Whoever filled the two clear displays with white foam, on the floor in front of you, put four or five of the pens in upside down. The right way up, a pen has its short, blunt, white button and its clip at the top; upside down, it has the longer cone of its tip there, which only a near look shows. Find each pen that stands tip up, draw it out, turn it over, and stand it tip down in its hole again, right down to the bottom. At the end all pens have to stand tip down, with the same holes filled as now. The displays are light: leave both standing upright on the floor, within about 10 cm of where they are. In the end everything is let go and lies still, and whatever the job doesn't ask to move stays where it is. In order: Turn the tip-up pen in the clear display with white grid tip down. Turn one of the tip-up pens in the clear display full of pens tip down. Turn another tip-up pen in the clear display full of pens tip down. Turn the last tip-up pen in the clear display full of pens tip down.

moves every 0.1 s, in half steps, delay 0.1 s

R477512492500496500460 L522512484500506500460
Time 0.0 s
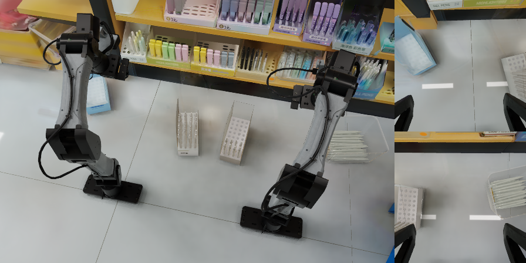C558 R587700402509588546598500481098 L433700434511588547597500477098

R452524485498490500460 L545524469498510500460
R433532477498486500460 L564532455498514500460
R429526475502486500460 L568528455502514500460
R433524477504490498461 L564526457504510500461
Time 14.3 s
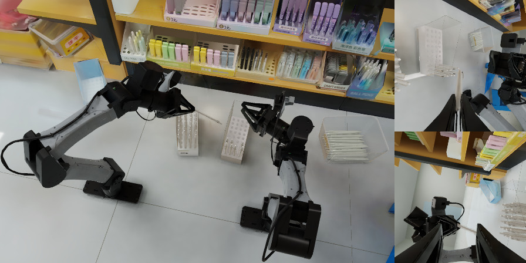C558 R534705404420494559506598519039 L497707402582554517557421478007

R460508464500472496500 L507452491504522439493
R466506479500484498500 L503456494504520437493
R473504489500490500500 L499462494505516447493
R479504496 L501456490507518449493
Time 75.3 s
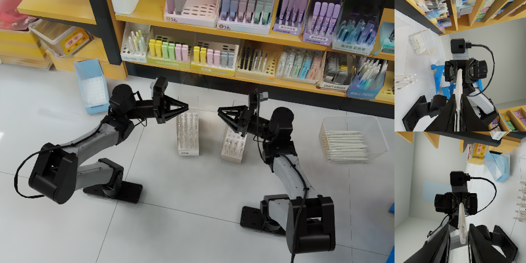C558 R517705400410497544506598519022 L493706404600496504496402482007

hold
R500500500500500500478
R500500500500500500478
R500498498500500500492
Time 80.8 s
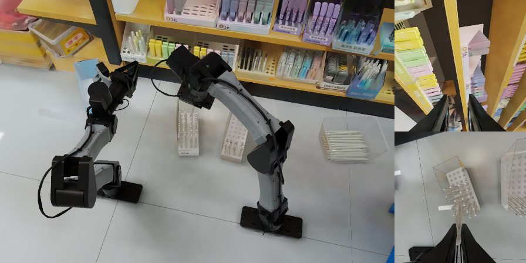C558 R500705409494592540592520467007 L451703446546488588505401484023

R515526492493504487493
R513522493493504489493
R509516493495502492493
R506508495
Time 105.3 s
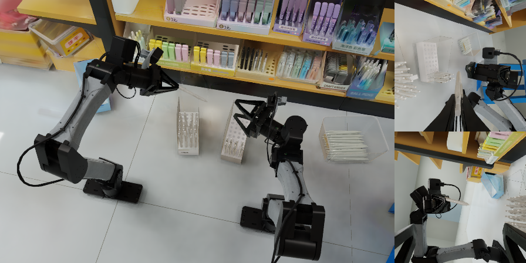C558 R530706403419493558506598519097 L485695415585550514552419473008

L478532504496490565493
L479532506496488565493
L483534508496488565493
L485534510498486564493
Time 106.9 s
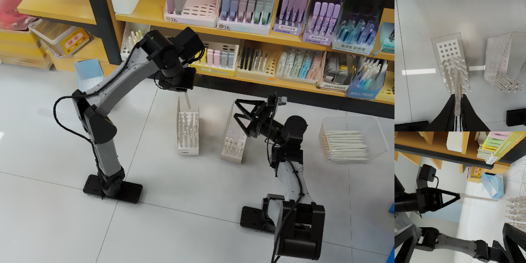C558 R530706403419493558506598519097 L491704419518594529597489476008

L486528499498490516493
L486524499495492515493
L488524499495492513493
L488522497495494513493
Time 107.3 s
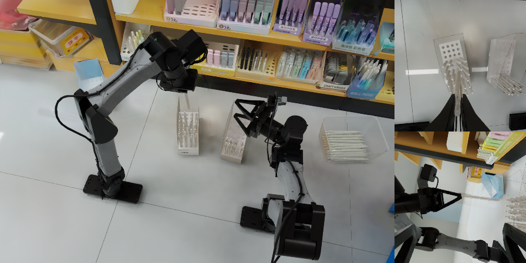C558 R530706403419493558506598519097 L491705419515594530597491478008

L486522497495494513493
L487520495495494511493
L491514495497496508493
L496506496
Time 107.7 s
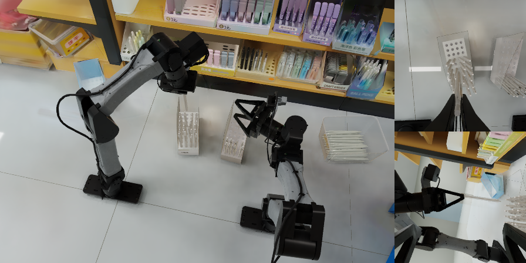C558 R530706403419493558506598519097 L490707419511595529598495480008

hold
hold
hold
hold
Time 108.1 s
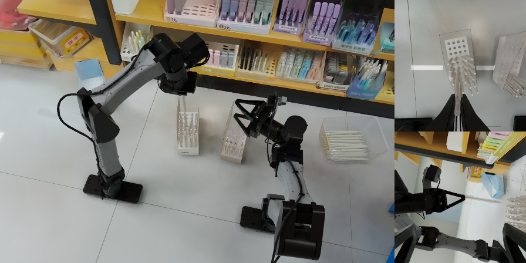C558 R530706403419493558506598519097 L489708419509595529598497481008

hold
L501504508
L501508514498500502493
L508520519497500506493
L514530521493500509493
L510544517494502505493
L505550514
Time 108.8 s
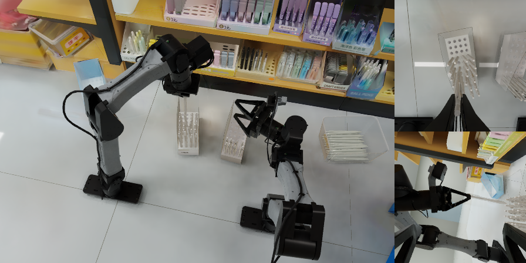C558 R530706403419493558506598519097 L491713420504597526598501481008

L501560508
L507554509505502491493
L511538511509502485493
L516514515510502483493
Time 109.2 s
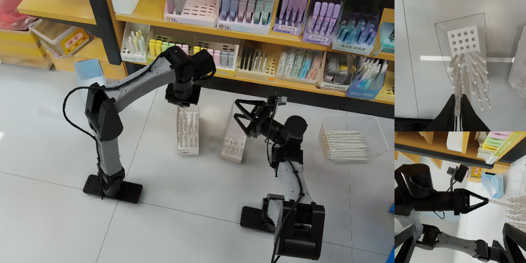C558 R530706403419493558506598519097 L489726420498598521598506481008

L511506513512502483493
L509504511512502483493
L505506506510502483493
L505502508511502485493
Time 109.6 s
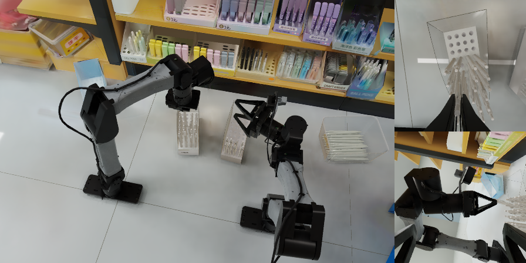C558 R530706403419493558506598519097 L490732420501597523598504481008

L507498509511502485493
L507498509511502485493
L505498508509502485493
L505496508509502487493
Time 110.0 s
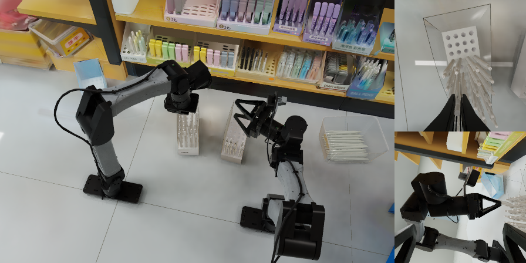C558 R530706403419493558506598519097 L489735420503597525598502481008

L507492507509502487493
L507488507509502487493
L507484507507502489493
L507482507507502489493
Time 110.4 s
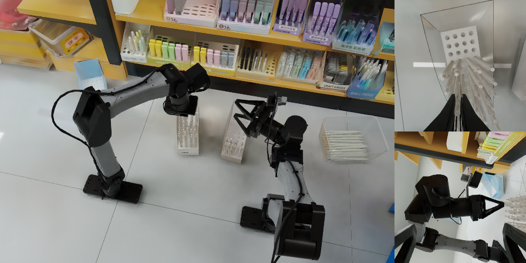C558 R530706403419493558506598519097 L489737420505596527598500481008

L505482508505502491493
L505482506505502491493
L503482506505502491493
L503484506503502494493
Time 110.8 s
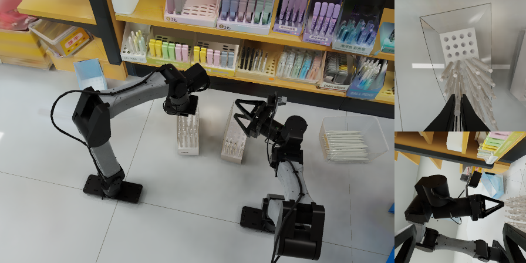C558 R530706403419493558506598519097 L489736420507596528598499481008

L502490504
hold
hold
hold
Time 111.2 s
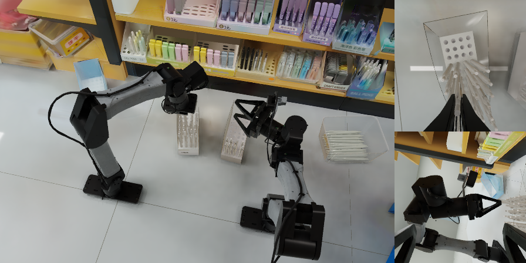C558 R530706403419493558506598519097 L489735420509595529598497481008

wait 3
L502504502
L504510504498500502493
L504512504
L504516504
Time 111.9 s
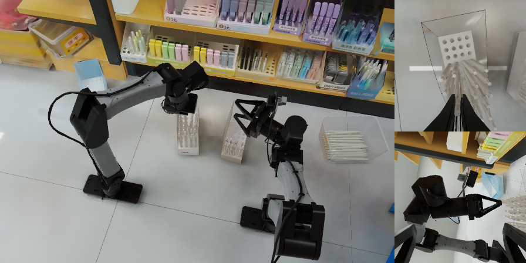C558 R530706403419493558506598519097 L490735420509595529598496480008

L504520504496500504493
L504524504495500507493
L502528504495500509493
L502522502495500507493
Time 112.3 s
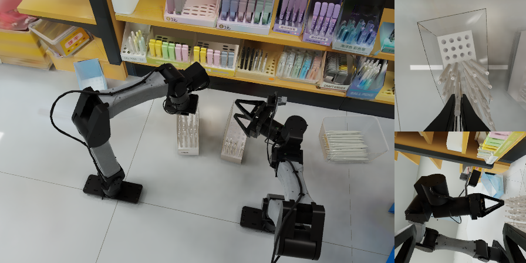C558 R530706403419493558506598519097 L490737421508596527598498480008

L502518504
L504518504496500504493
L504518504
L502522502
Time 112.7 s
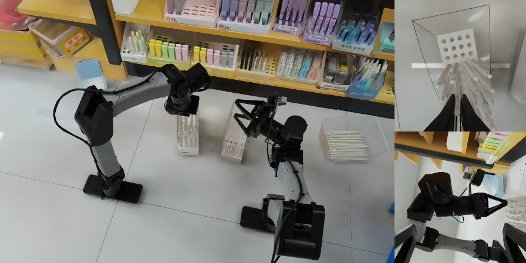C558 R530706403419493558506598519097 L491739421506596526598499480008

L502522502
L500524500
L498532500500500502493
L498536500
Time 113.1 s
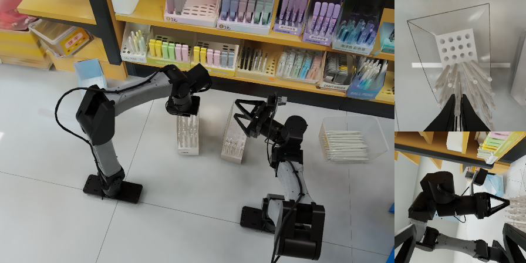C558 R530706403419493558506598519097 L491740421506596526598499480008

L500528500
L500522502
L500524502
L500530502
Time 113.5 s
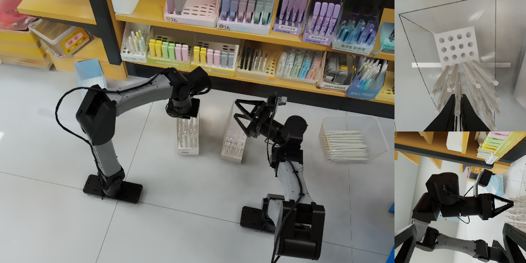C558 R530706403419493558506598519097 L491743421506596526598499480008

L500532502
L502532502
L500528502
L500522502
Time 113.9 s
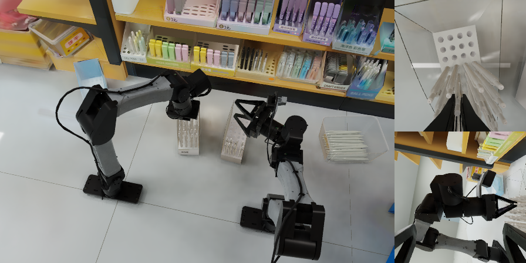C558 R530706403419493558506598519097 L491746421506596526598499480008

L500520502
L500518502
L500518502
L500518502
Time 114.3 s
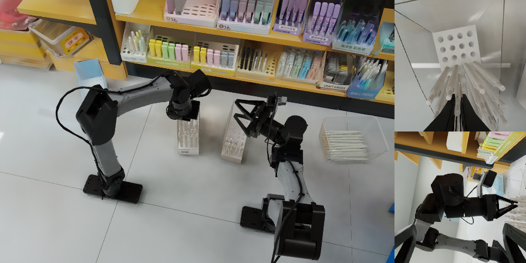C558 R530706403419493558506598519097 L491746421507596526598499480008

L500516502
L498510500
L498506500
L498506500
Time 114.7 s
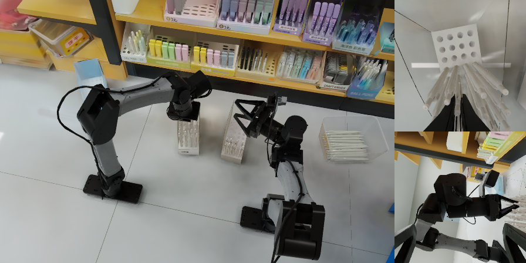C558 R530706403419493558506598519097 L491747421506596526598499480008

L500500500
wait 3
L500500500500500500514
hold
hold
L496500496498500502491
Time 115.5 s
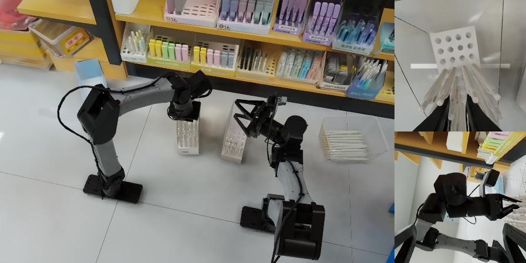C558 R530706403419493558506598519097 L492748422507596526598498480019

L496500496498500502490
L494498497498500502494
L495496494
L495496494
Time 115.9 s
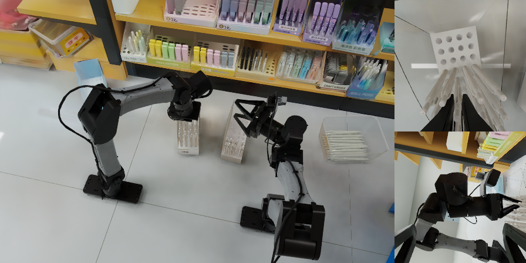C558 R530706403419493558506598519097 L492748422506596526598499480011

L496496496
L496484496
L498472498
L500450498
L502430500
L502414500505500493509
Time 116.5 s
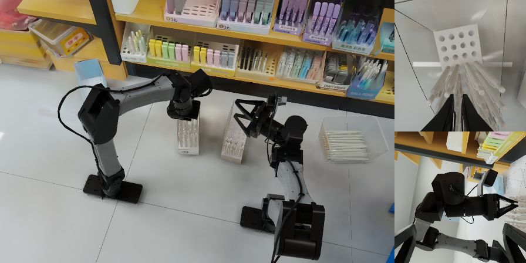C558 R530706403419493558506598519097 L491745422505597525598500480011

L498406496507500489509
L489402489511500487540
L484394485513500485540
L480394482515500484540
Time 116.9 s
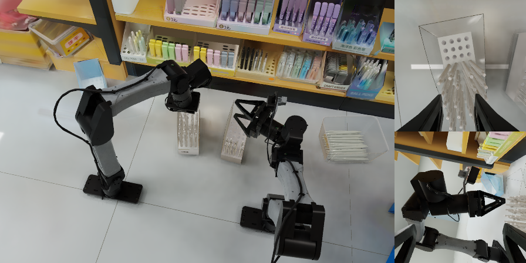C558 R530706403419493558506598519097 L491733421508596528598497480046

L476396480515500484540
L480430484511500489531
L489456489505500493513
L497480494
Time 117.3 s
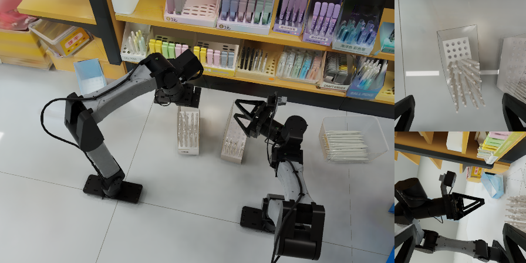C558 R530706403419493558506598519097 L488720419514593533598492480097

L504486500
L506486501503500494500
L508486503503500494500
L508486503503500494500
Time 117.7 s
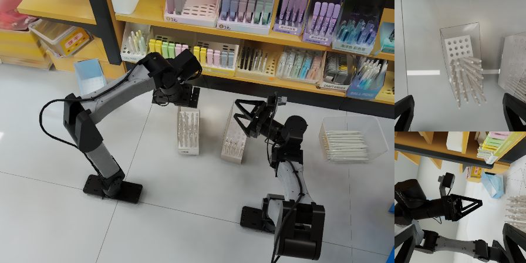C558 R530706403419493558506598519097 L487719418514593533598493480097

L508488501503500494500
L506492501
L504494502
L502496502
